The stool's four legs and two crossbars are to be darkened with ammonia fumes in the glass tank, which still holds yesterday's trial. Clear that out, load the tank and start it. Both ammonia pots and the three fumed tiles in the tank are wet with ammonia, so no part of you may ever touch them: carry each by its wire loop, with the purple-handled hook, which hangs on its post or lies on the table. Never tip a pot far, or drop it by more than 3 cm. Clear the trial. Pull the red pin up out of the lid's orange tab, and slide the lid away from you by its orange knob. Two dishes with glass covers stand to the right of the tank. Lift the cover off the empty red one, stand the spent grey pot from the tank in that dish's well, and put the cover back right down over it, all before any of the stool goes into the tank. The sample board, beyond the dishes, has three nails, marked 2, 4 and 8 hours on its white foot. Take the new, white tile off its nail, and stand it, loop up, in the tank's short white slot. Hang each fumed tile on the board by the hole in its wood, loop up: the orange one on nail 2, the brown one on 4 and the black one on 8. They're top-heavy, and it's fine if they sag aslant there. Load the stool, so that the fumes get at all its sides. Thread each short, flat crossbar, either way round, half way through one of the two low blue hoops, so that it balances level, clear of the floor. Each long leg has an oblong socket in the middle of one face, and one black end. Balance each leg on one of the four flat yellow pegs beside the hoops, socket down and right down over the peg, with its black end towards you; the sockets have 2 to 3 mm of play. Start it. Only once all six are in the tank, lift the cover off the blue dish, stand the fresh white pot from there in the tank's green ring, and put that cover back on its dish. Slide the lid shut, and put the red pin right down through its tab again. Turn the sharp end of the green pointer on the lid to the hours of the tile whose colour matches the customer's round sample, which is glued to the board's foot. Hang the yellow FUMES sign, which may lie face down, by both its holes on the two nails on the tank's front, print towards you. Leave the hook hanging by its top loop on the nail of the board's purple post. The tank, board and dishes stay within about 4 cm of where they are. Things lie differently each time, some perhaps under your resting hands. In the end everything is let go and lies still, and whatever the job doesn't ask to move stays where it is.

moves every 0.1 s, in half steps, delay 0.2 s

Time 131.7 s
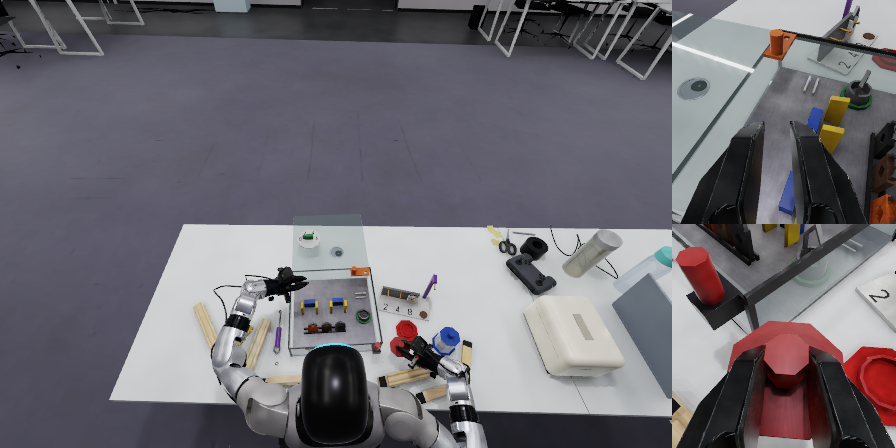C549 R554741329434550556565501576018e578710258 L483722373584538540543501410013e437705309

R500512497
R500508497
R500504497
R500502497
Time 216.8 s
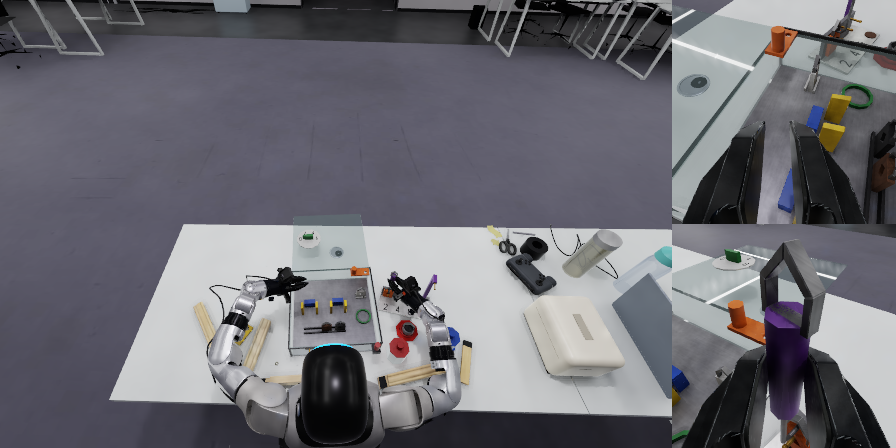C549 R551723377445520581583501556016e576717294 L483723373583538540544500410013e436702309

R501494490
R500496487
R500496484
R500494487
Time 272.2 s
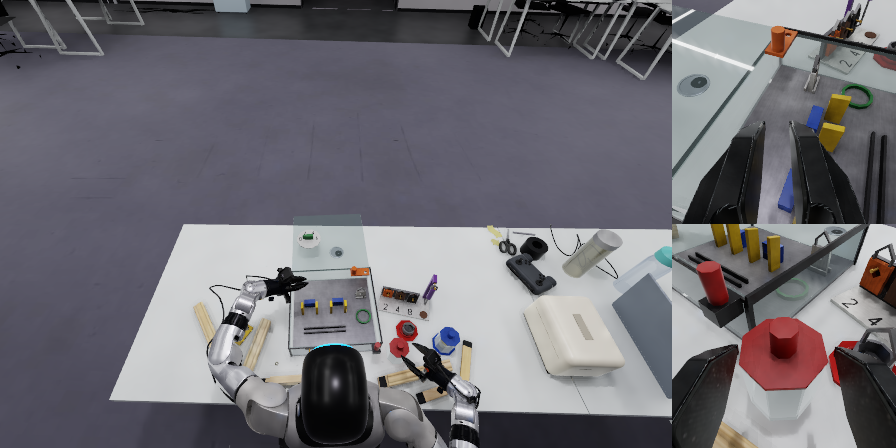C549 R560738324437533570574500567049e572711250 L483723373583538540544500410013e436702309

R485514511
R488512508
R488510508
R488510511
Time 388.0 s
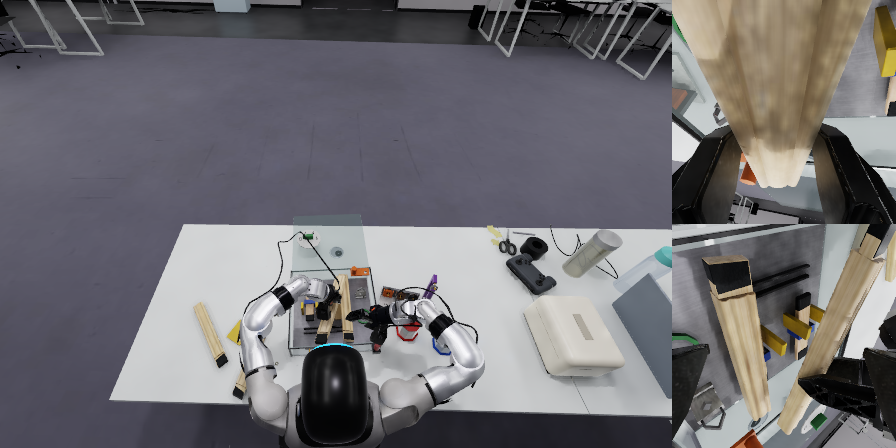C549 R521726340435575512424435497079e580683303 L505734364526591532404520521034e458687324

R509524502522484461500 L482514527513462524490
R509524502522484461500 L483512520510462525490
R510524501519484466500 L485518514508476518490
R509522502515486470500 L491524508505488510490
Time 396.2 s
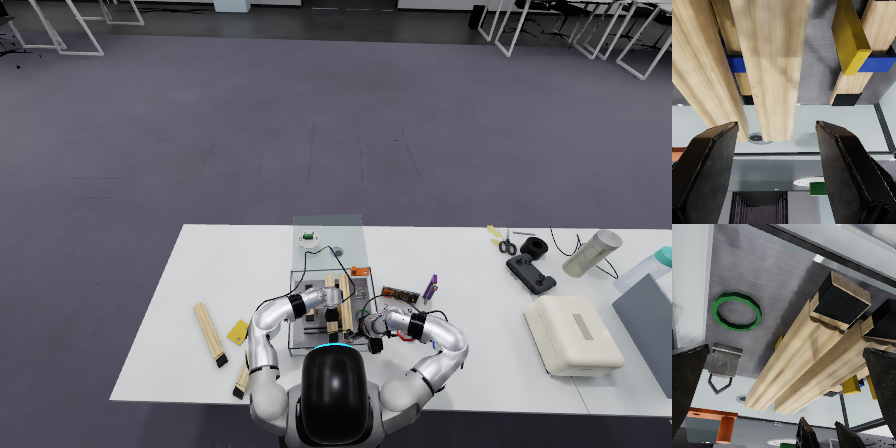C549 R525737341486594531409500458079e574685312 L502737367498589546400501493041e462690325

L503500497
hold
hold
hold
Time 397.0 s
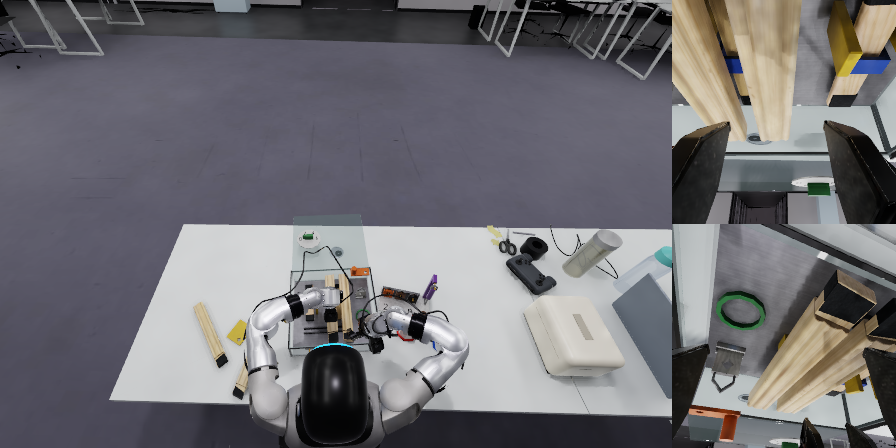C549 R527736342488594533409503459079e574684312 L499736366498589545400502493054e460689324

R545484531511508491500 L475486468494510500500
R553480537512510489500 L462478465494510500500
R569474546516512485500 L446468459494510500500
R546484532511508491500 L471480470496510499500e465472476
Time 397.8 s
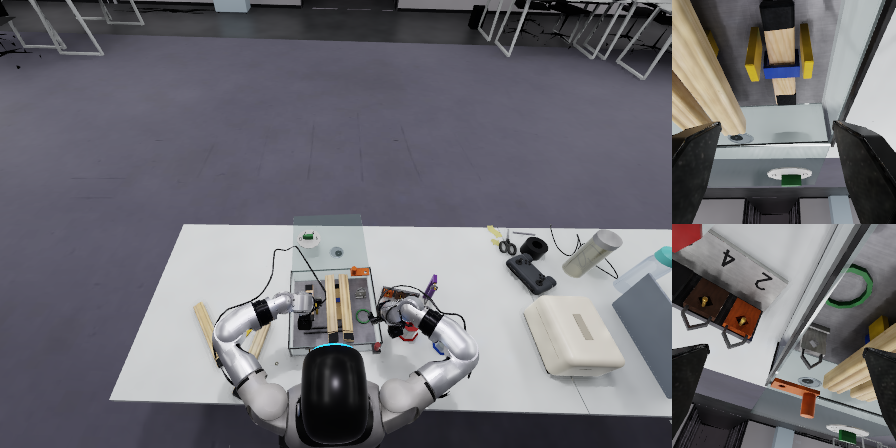C549 R546731353504589545407520470079e577681307 L482729356501591542400501500059e442682315

R549482532512508489500 L469498468496512499500
R557478538513510488500 L456508465494510500500
R572472548516514485500 L437514460493510502500
R551478533512510489500 L464512472496510502500
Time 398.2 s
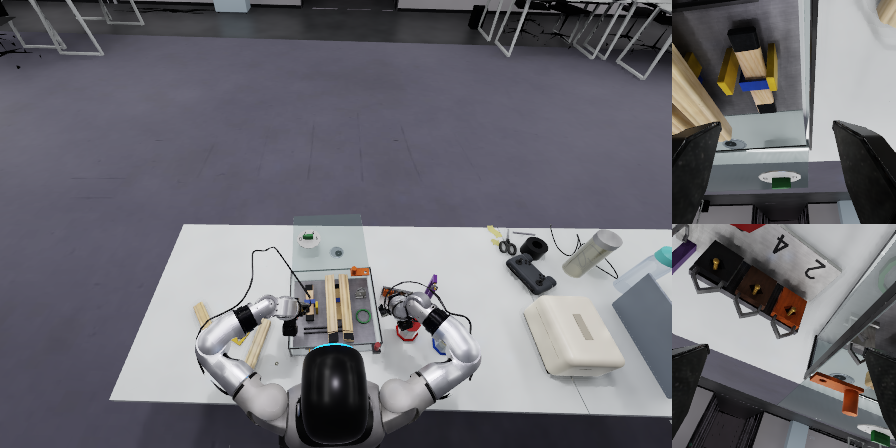C549 R555728359513585551407528476079e577680306 L473727350502592540400500505059e435680308

R525488516507504495500 L464524474496510502500
R506494505 L457536471496510502500
R507494504 L440546465495510503500
R506496502 L445548466496512502500
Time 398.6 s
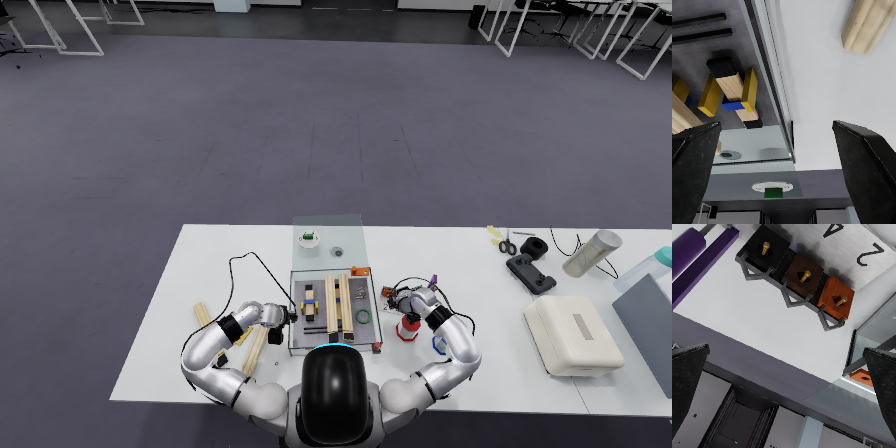C549 R562726364520581555408534482079e577680306 L465729344504593537400501509059e430680300

R506496502 L446554467496512502500
R504498501 L454546474497510503500
R504498501 L455544475497510503500
L458542475497508503500
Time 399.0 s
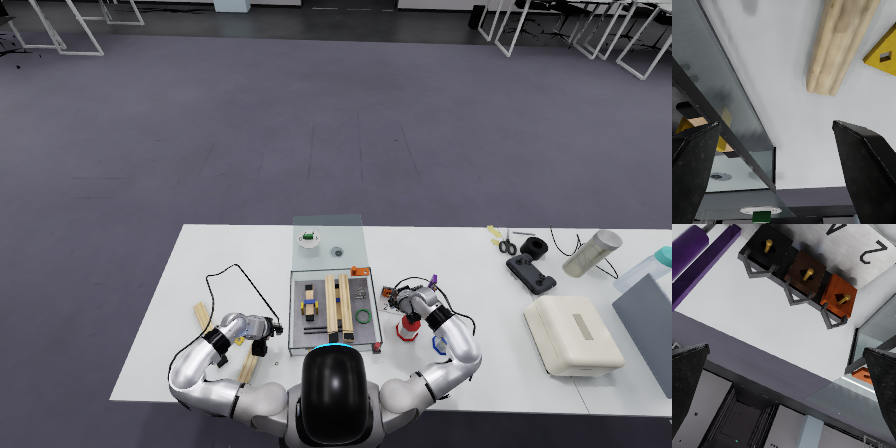C549 R562725364520581555408535482079e577680305 L455737339506594535401501514059e426681291

L458542475496506505500
L473530482497504503500
L475524484496504502500
L473522482496504502500
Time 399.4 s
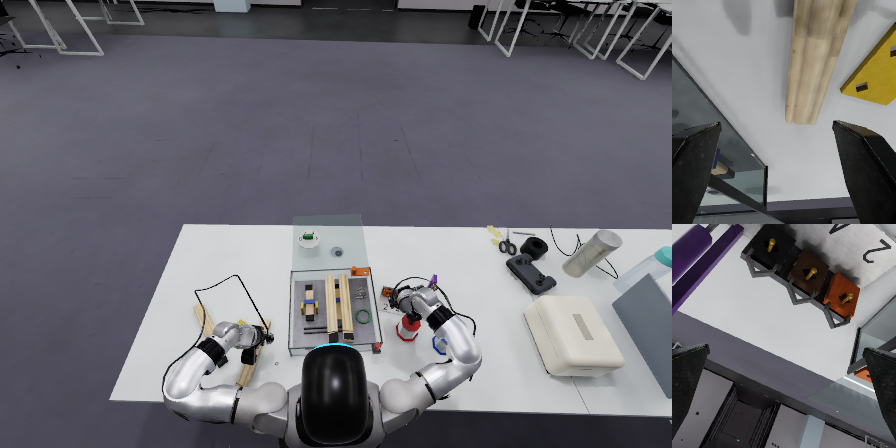C549 R562725364520581555408535483079e578680305 L448743335506594534402500518059e425681286

L472522481495504503500
L476520482
L477518483
L477518483
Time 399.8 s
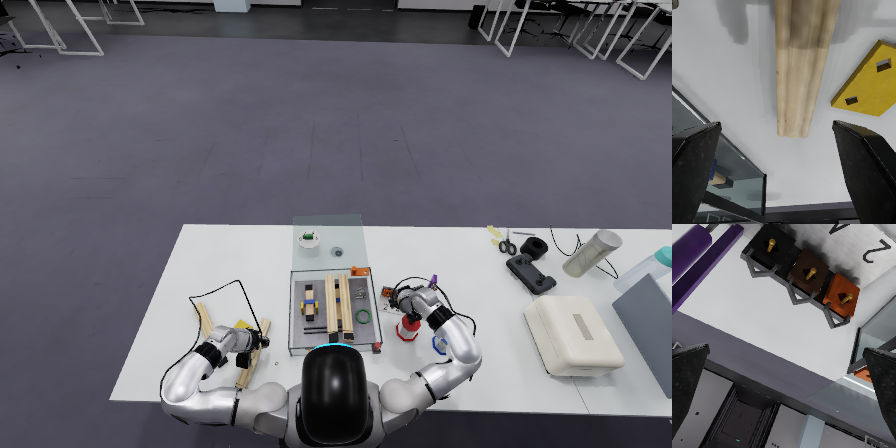C549 R562725364520581555408535482079e578680305 L445746333507594533402500521059e425681284

L480516483496500502500
L480516483
L483516486494502500500
L488514487
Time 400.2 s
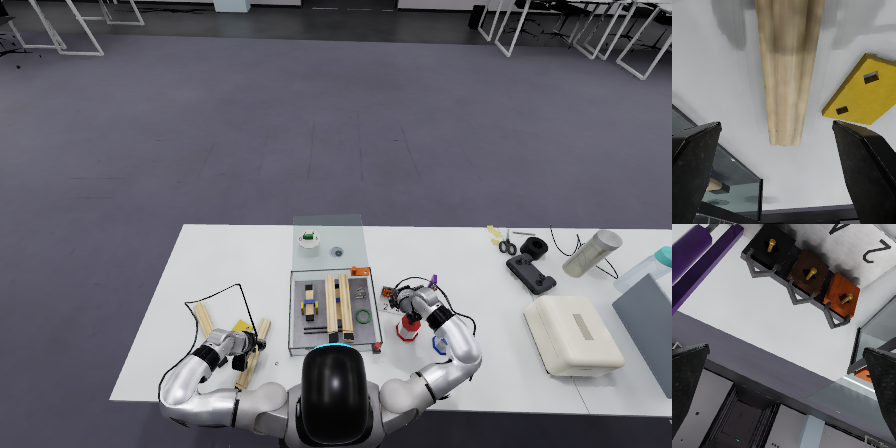C549 R562725364520581555408535482079e578680305 L443747332507594533402500522059e425680283

L489512491
L492510488
L491510489495498503500
L492510488
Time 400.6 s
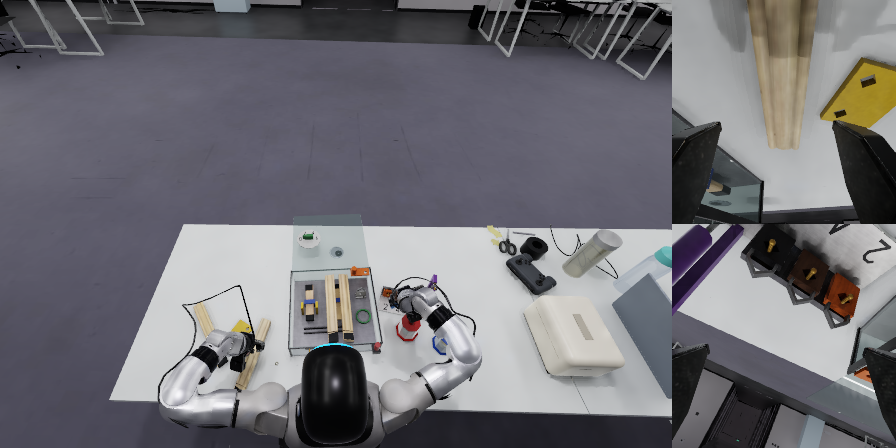C549 R562725364520581555408535483079e578680305 L442748331508594533403500523059e425680282

L494508492
L495504496
L497502497
hold
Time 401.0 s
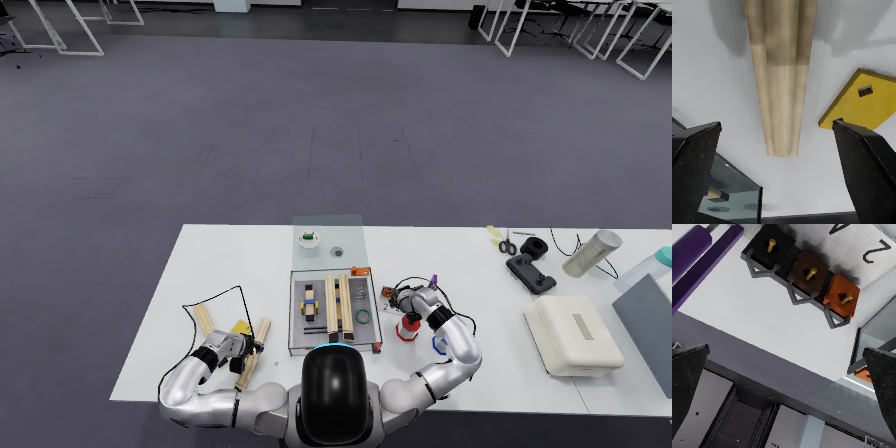C549 R562725364520581555408535483079e578680305 L441749330507595531403500523059e425680282

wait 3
L500518506
L502534510
L500528513
L497524513503496500500
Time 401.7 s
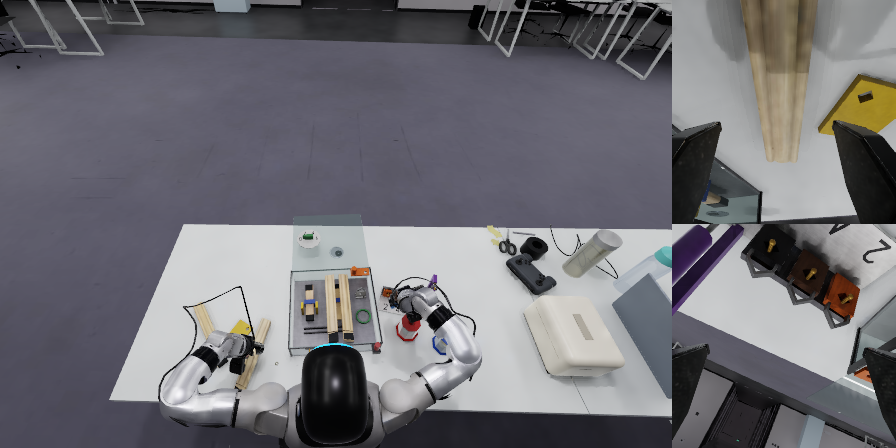C549 R562725364520581555408535483079e578680305 L441751330507595530403500523059e425681283

L497522513
L498524512
L498518512
L498512509
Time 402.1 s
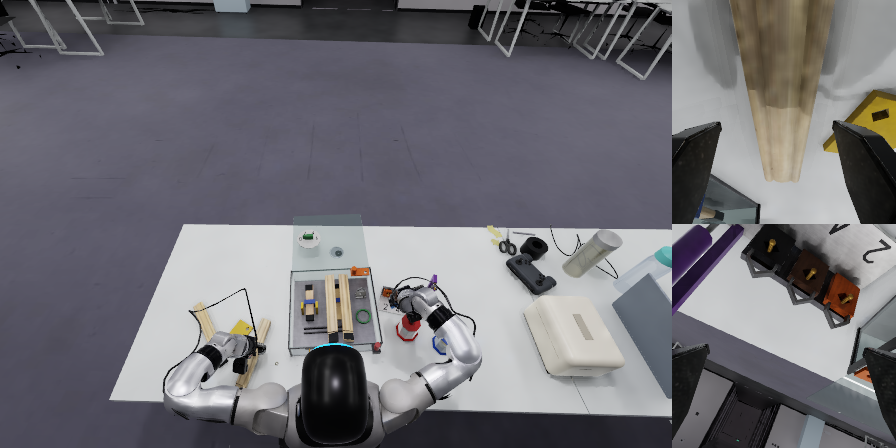C549 R562725364520581555408535483079e578680305 L442756332508595530402501522059e425684286

L499510507
L499512507
L501514508
L498514509
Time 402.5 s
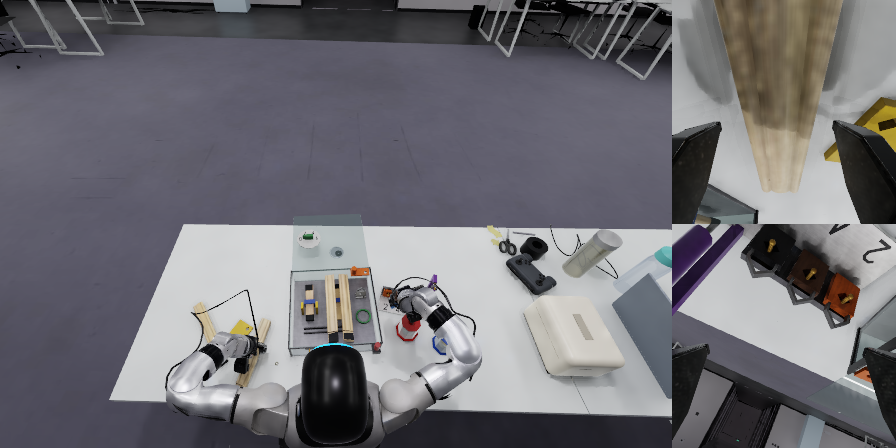C549 R562725364520581555408535483079e578680305 L442758333507595530402501522059e425685287

L498508506
L498502506
hold
hold
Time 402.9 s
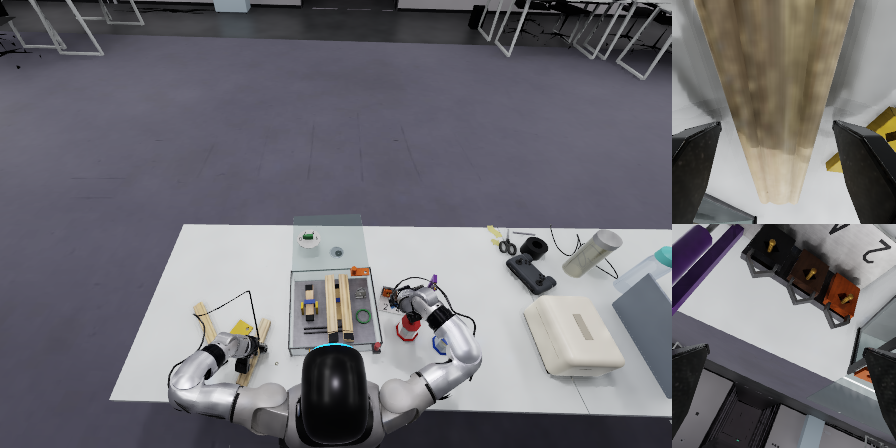C549 R563725364520581555408535483079e578680305 L441761333507595530402500522059e425687289

hold
L502500501501500498460
L500500503501500498460
L500498503501500498460
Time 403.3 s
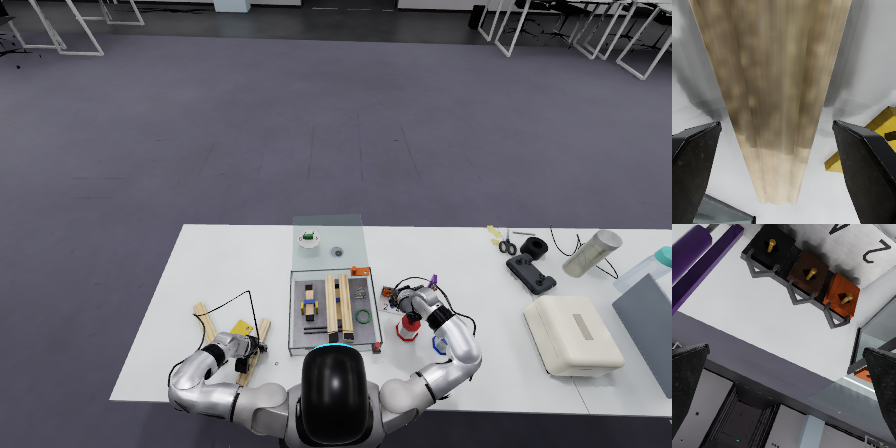C549 R563725364520581555408535483079e578680305 L441761333507595530402500521052e425687289

L500500500500500500467
L500500500500500500467
L500500500500500500467
hold
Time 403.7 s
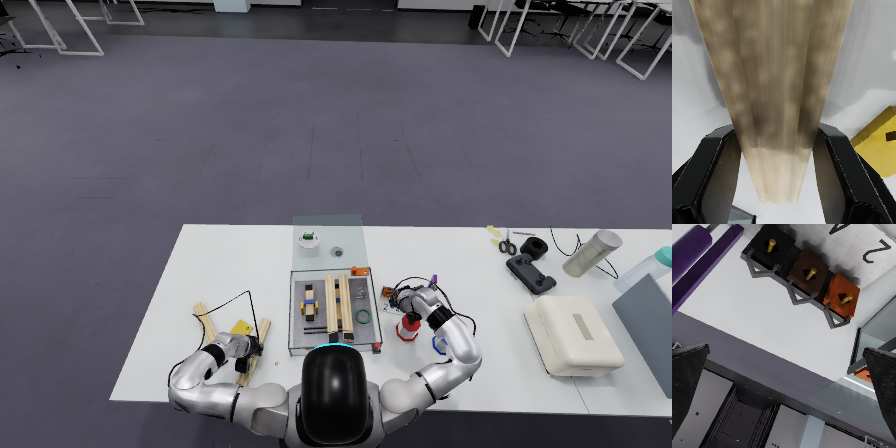C549 R563725364520581555408535483079e577680306 L441761334507595531402501522034e425687289

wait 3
R471506488493496505500 L500486500
R443512478488492511500 L500474500
R421516469484488515500 L503464500
R443512478490490512500 L508474499
R444510479491492511500 L508474499
R436512474488490511500 L507468501
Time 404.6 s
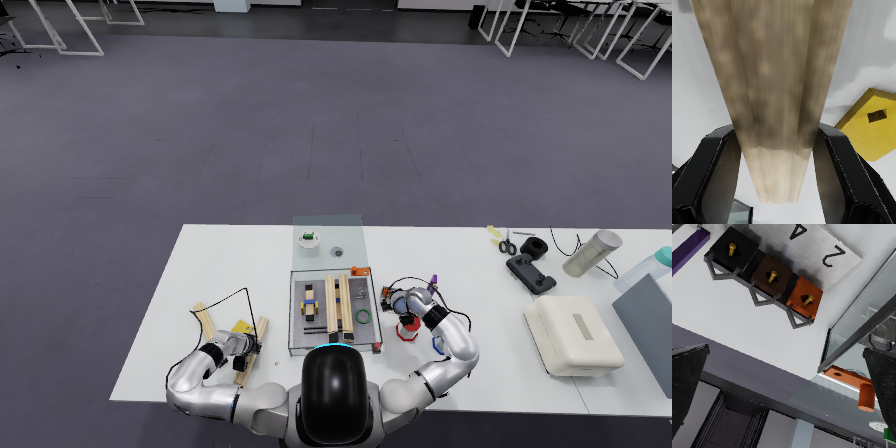C549 R554727361513585551407529477079e576680307 L440757334506595531402499521034e425685288

R421514467484488515500 L507460501
R446510475488492511500 L506474500
R448512471489494509500 L515474510500496497490
R439516466489494509500 L523468522498490499490
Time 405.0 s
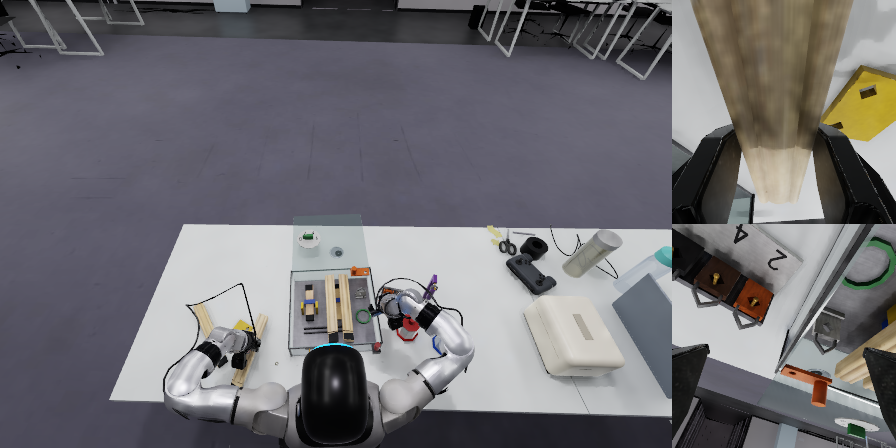C549 R544728357505589546407521470079e574680310 L440752334506595531402499521034e425683287

R426518458488490511500 L529458530498488499490
R449512470494494508500 L518472518498490499490
R452514467494496508500 L522474521498492499490
R443520462491494508500 L528470532498492499490
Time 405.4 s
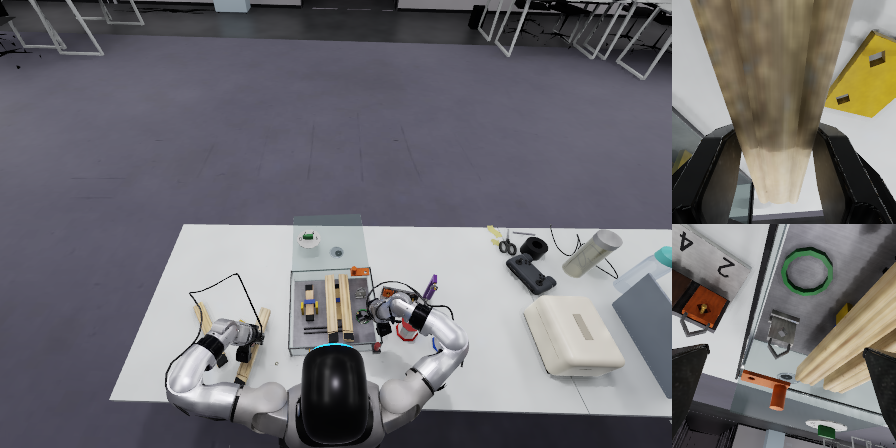C549 R534731352498591541407514465079e572682313 L444747338504595531402499517034e426683290

R430526453487492510500 L539462544498490499490
R455518467492496506500 L525474526498492499490
R456518468492496506500 L529476527498492496490
R446520462491494508500 L537472537498492499490
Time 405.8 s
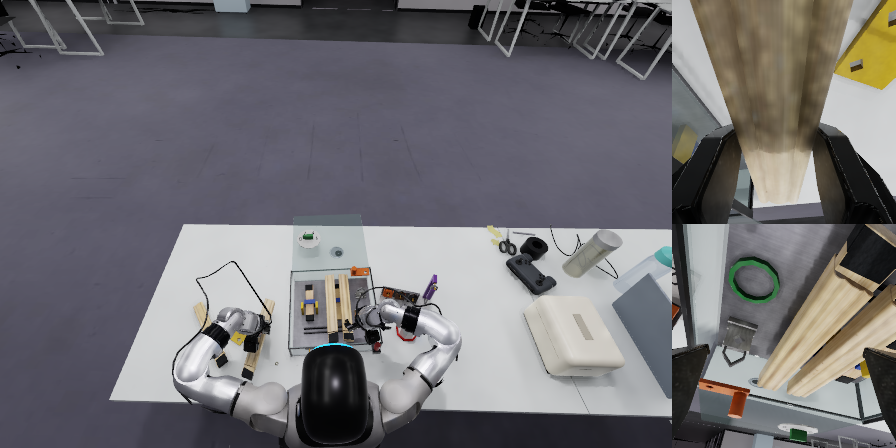C549 R524734346492592537408508461079e569684316 L448742343502595531401498513034e427683296

R431524454487492510500 L552464550500490497490
R456516468490496505500 L532476530498492499490
R483508483e491514508 L534478531498490496490
R498504493e500510500 L546476542500490497490
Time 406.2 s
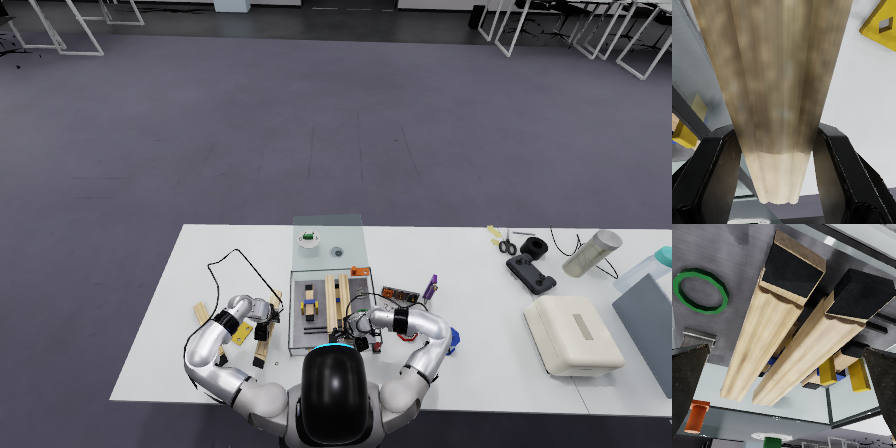C549 R514737341486594533410502457079e566687320 L455738350500595530401497510034e431683303

R495502493 L561470549501492496490
R497500495 L558476547500488497490
R497500495 L560480546500488497490
R498500496 L562482545501488496490
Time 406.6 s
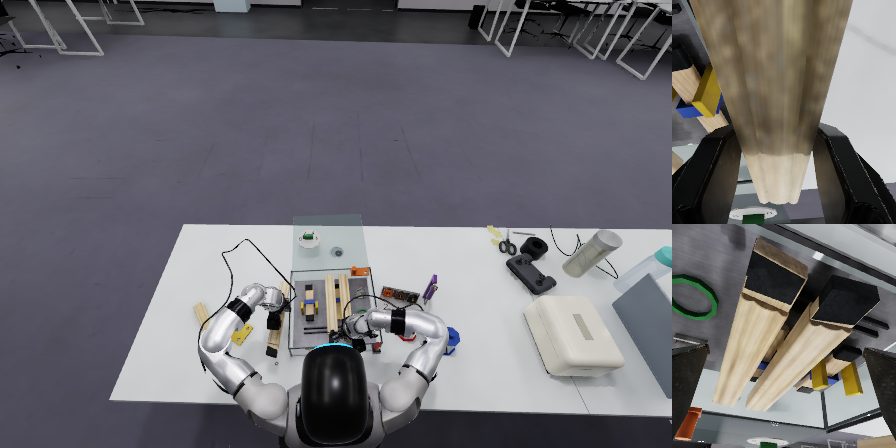C549 R513737340486594532409501458079e565688320 L463735357498596529400496505034e438682311

L564486542503490497490
L570492541504490495490
L568494537504490495490
L558504531504488495490
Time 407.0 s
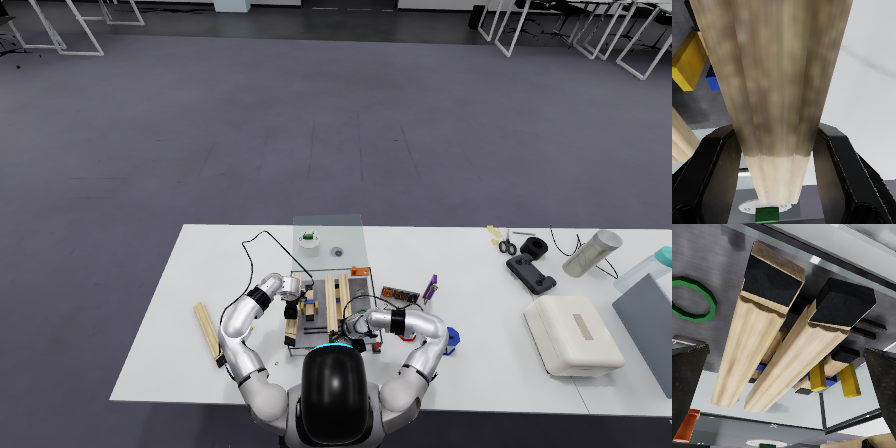C549 R513738340486594531409501457079e564688320 L474734364497596529400496501034e447683319

L550510524505490494490
L544512519505492494490
L534512516504492495490
L528508513503494497490
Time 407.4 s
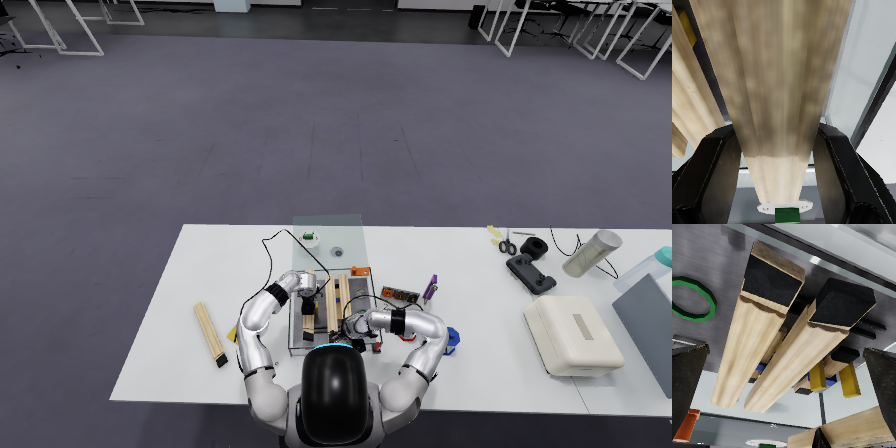C549 R513737340486594531410501457079e564688320 L485737368497595530400498496034e456685323

L518502510
L509504508
L505508504
L505510504
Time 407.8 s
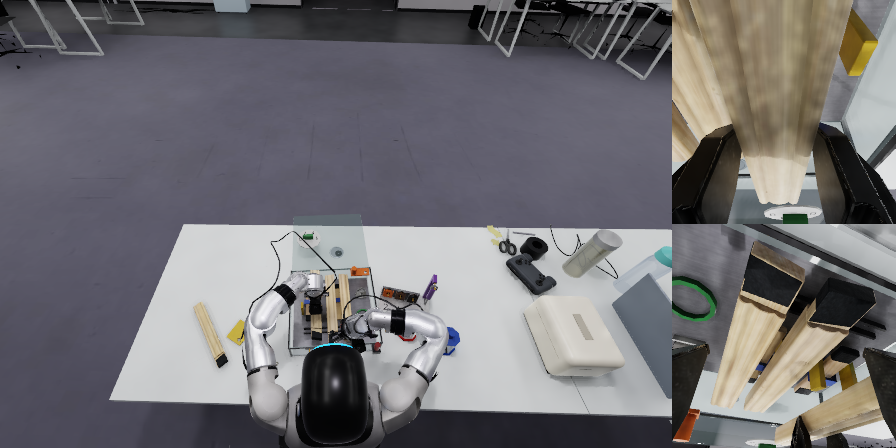C549 R513737340486594531410501457079e564688320 L489740370498595530400500493034e460687325

L505510504
L507510504
L506508502
L505502504
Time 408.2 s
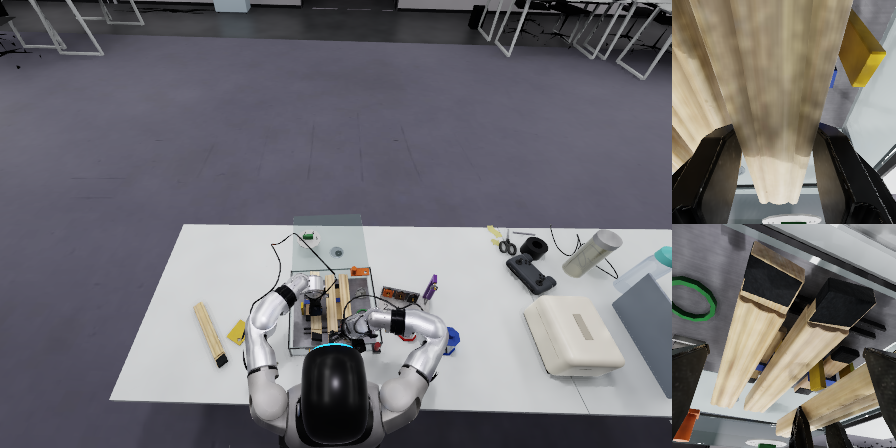C549 R513737340486594531410501457079e564688320 L489743370497595530400500492034e460688325

L505496504
L506494502
L506494502
L506494502
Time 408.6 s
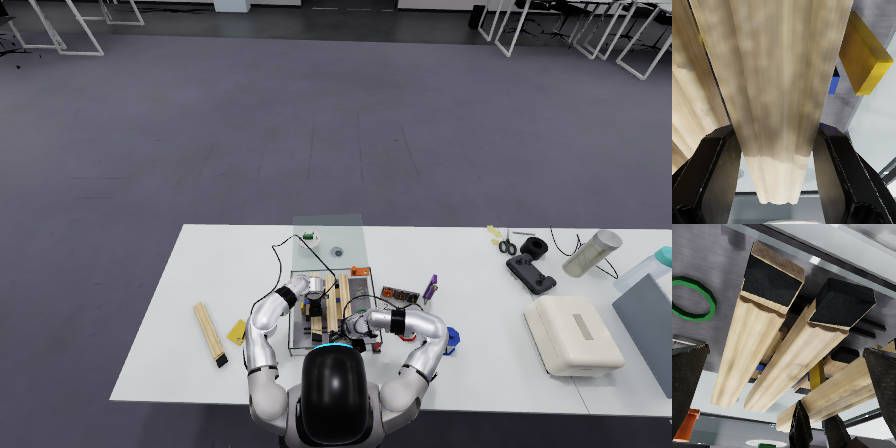C549 R513737340486594531410501457079e564688320 L489744370497595530400500492034e460689325

L506494502
L506494502
L503494503
L503494503
L502496501
hold
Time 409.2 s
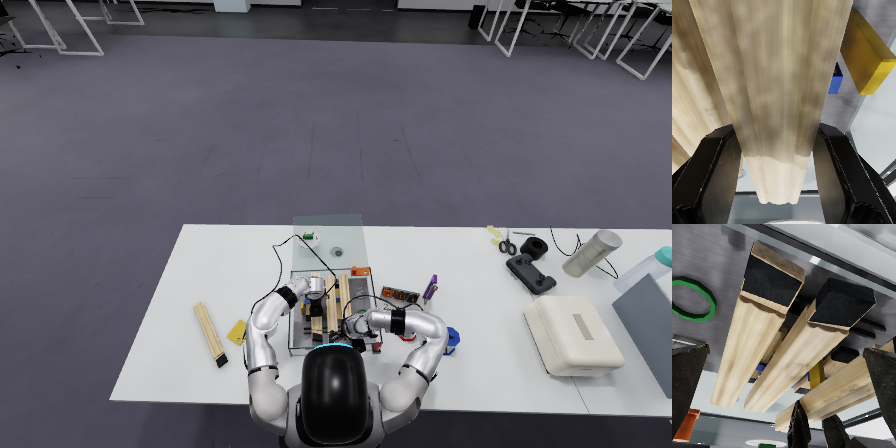C549 R513737340486594531410501457079e564688320 L489744370498595531400500493034e461689325

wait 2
L502498501
L502500501
L502502501501500498490
L502502504
L500502503
L500506500
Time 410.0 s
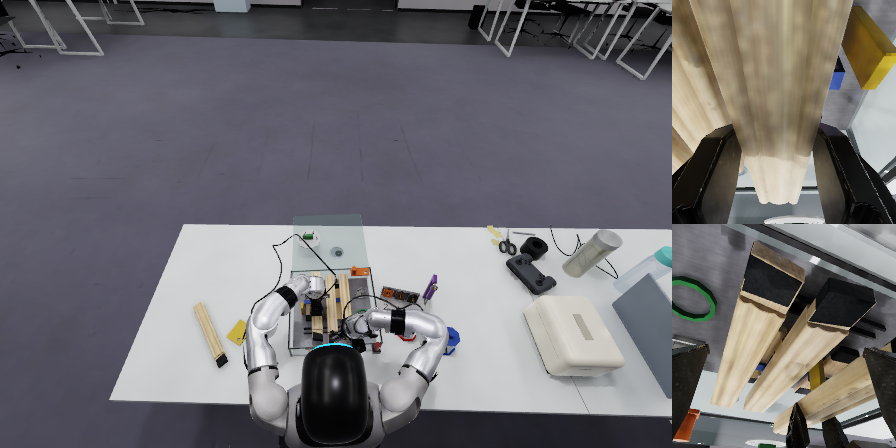C549 R513737340486594531410501457079e564688320 L490743370498595531400501493034e461689325

L498506499
L498506499
L498510499
L498514499
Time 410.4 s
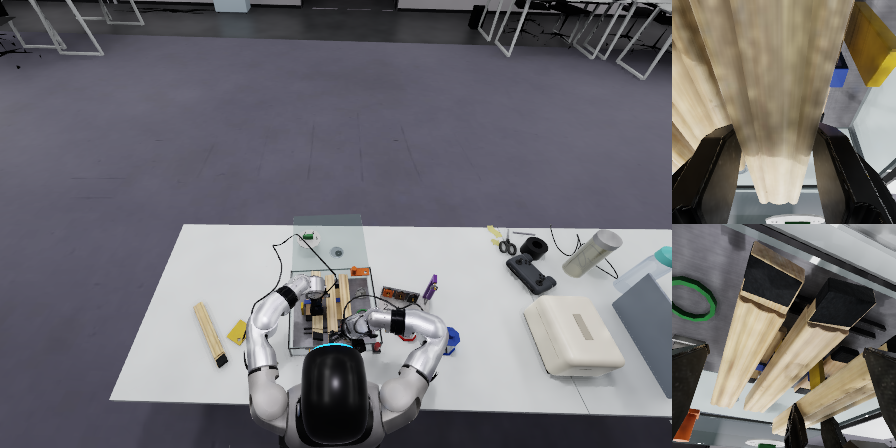C549 R513737340486594531410501457079e564688320 L490743371499595532400501493034e461689325

L498516499
L497516497
L494520498
L496522499
L497520497
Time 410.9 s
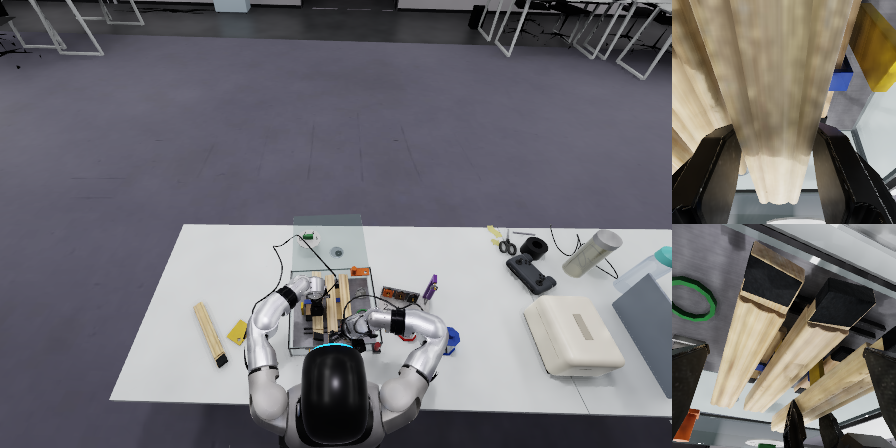C549 R513737340486594531410501457079e564688320 L490745371499595532400502493034e461689325

L500500500500500500490
L500500500
hold
hold
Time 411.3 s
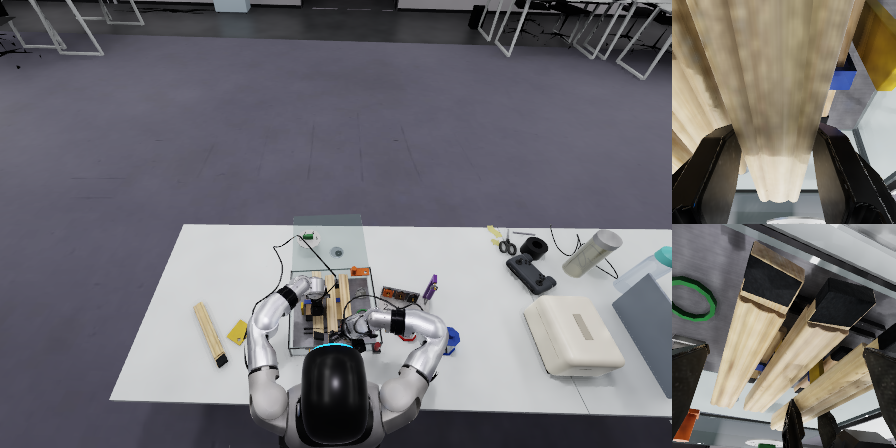C549 R513737339486594531410501457079e564688320 L490745371499594533400502493034e461690325

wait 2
L500498497
L498496496
L498494493
L498492493497498500490
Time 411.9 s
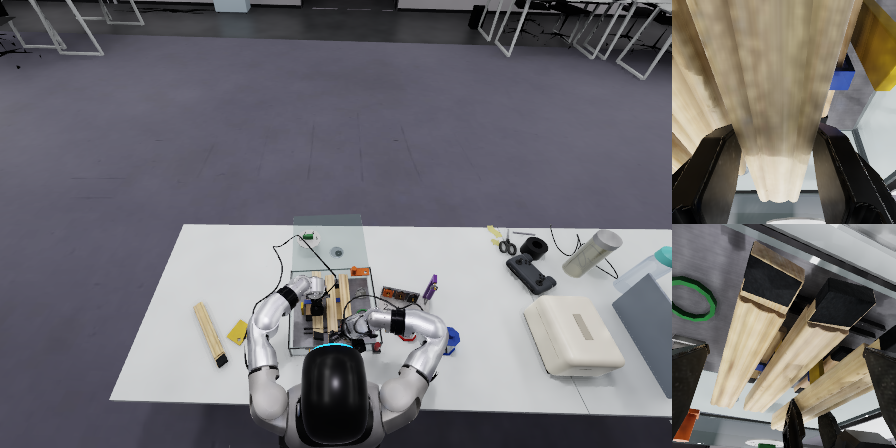C549 R513737339486594531410501457079e564688320 L490745371499595533400501493034e461690325

L501492496
L503496497
L504498498
hold
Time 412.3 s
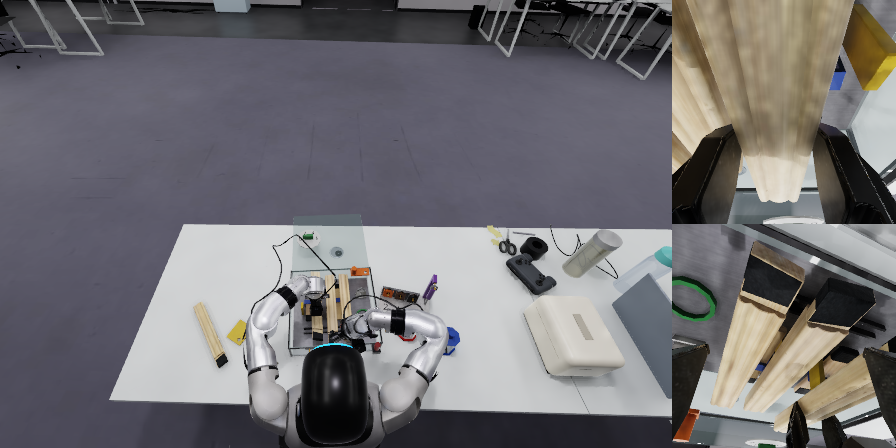C549 R513737339486594531410501457079e564688320 L489744371498595532400501492034e461689325

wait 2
L500498500503500500490
hold
L500502500
L500504500
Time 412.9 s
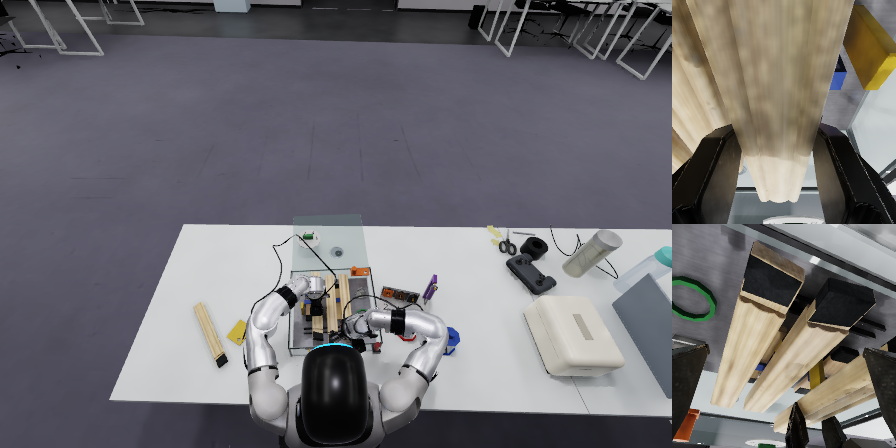C549 R513737339486594531410501457079e564688320 L490743371498595532400501492034e461689325

L497506500
L497506500
L497508500
L498512499
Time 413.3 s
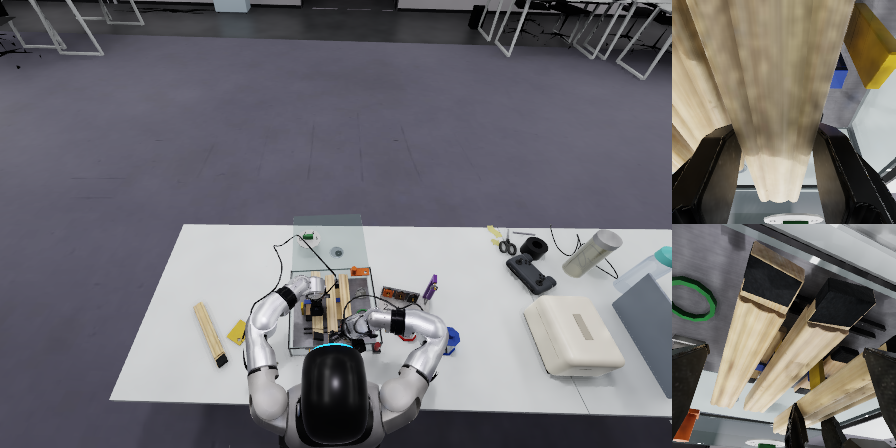C549 R513737339486594531410501457079e564688320 L490743371498595533400501492034e460689325

L500514497
L498514499
L498518499
L497520497
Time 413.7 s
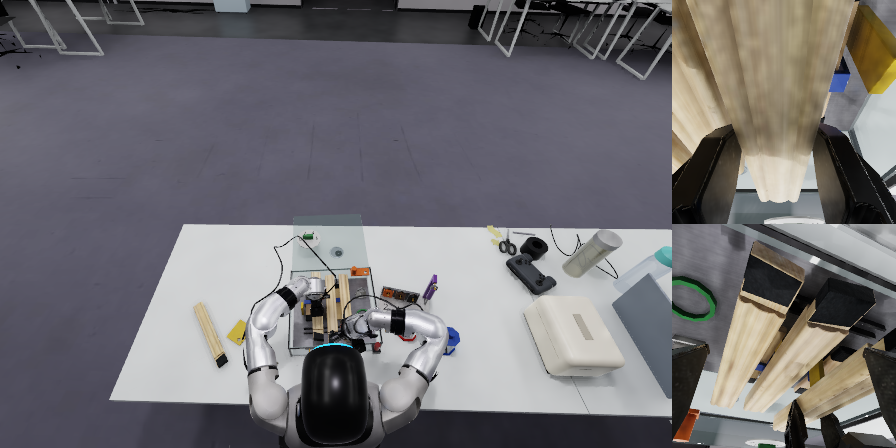C549 R513737339486594531410501457079e564688320 L490744371499595533400501492034e460690325

L500500500
L500500500500500500490
hold
hold
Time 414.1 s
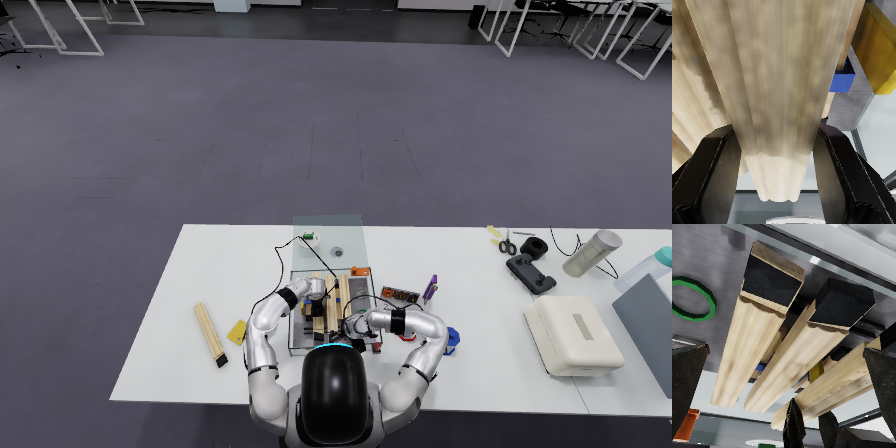C549 R513737339486594531410501457079e564688320 L490745371499594534400501493034e461690325

hold
L497498497
L495496496
L497494495
L500492494
